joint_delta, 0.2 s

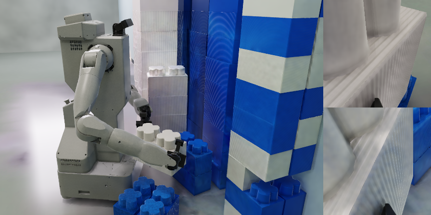R joints -5 -55 21 75 -35 7 79, 480 -370 470, 7 91 -40, 97 -15 -17, 0. L joints 4 35 -59 -116 11 15 26, 252 -148 494, 3 -93 -36, -100 -3 -1, 0. Camera 532 -1753 1268, -9 93 -34, 100 10 0

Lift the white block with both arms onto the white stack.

R484480508561465458505500 L493528536429537550455500
